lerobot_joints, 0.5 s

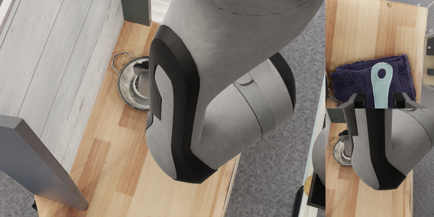R joints 1 18 8 -170 48 183 89, 252 -22 34, -10 -1 -100, -99 -11 10, 31. Camera 239 263 804, 9 -32 -94, -96 -29 0
{"j1.pos": 1.2, "j2.pos": 18.3, "j3.pos": 7.7, "j4.pos": -169.6, "j5.pos": 48.2, "j6.pos": 183.1, "j7.pos": 89.3, "grip.pos": 39}

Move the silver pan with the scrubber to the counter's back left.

{"j1.pos": 30.0, "j2.pos": 8.3, "j3.pos": -24.0, "j4.pos": -171.6, "j5.pos": 24.1, "j6.pos": 172.7, "j7.pos": 90.2, "grip.pos": 59}
